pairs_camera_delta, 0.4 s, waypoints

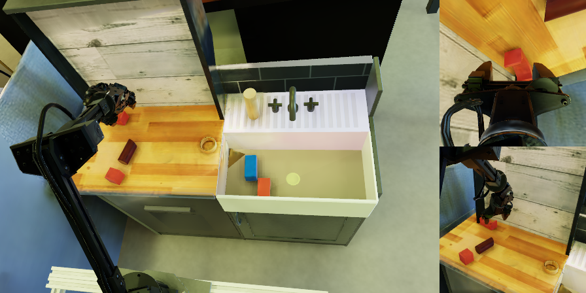R -250 -86 843, -20 12 97, -66 72 -22, 55. Camera 700, -19 -46 -87

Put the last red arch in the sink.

position x=-12 y=+0 z=+7 rotation rx=+0.2 ry=-1.1 rz=-1.4 grip=+1
